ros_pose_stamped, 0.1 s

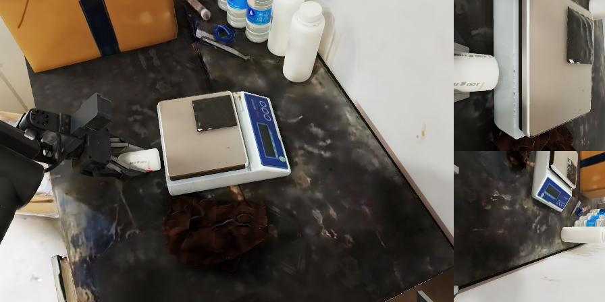R 260 -330 134, 79 21 -57, 26 -97 1, 107. L 550 145 25, 5 -71 -70, -100 -8 1, 43. Camera 154 0 742, 49 -4 -87, -9 -100 0
right_pose: {position: {x: 0.2595, y: -0.3298, z: 0.1341}, orientation: {x: -0.878, y: -0.119, z: -0.459, w: 0.057}}
right_gripper: {position: 0.1066}
left_pose: {position: {x: 0.5499, y: 0.1450, z: 0.0254}, orientation: {x: 0.680, y: -0.623, z: 0.279, w: 0.266}}
left_gripper: {position: 0.0431}

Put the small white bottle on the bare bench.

left_pose: {position: {x: 0.5665, y: 0.1580, z: 0.0525}, orientation: {x: 0.703, y: -0.594, z: 0.297, w: 0.254}}
left_gripper: {position: 0.0323}
